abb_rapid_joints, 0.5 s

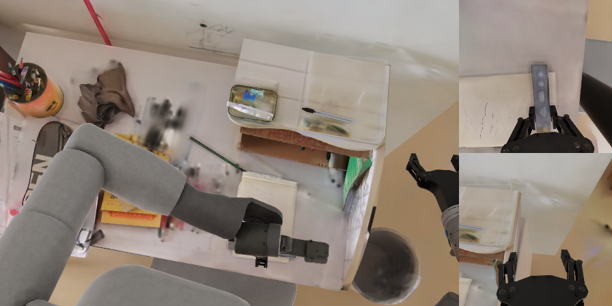R joints -7 17 23 -116 -9 54 47, 464 -328 242, 79 21 -58, 26 -96 1, 72. L joints -59 6 107 -92 -92 60 33, 225 -78 20, 2 -13 -99, -98 -18 0, 24. Camera 140 -21 1105, 24 8 -97, 30 -95 0
T_ROB_R: MoveAbsJ [-7.0,16.5,22.5,-116.4,-8.8,54.1,46.9], vmax, fine, tool0;
T_ROB_R: g_MoveTo 72.4;
T_ROB_L: MoveAbsJ [-58.6,6.3,107.5,-91.7,-92.2,60.5,33.2], vmax, fine, tool0;
T_ROB_L: g_MoveTo 23.6;

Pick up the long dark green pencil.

T_ROB_L: MoveAbsJ [-62.8,4.7,112.2,-91.3,-95.7,56.3,32.6], vmax, fine, tool0;
T_ROB_L: g_MoveTo 37.3;
